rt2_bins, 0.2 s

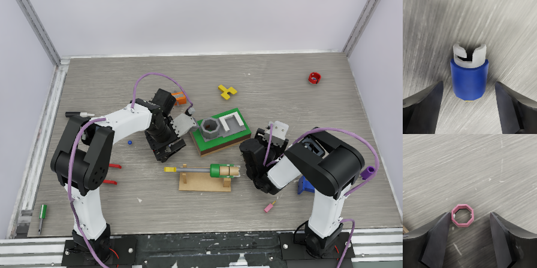R 336 -223 21, 85 -45 -27, -47 -88 -2, 49. L 316 142 16, 11 -22 -97, -91 -41 -1, 64. Camera -182 16 959, 51 -1 -86, -3 -100 -1

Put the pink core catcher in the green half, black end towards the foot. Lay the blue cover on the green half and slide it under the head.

0 128 128 128 129 127 128 112 127 129 127 129 128 128 70
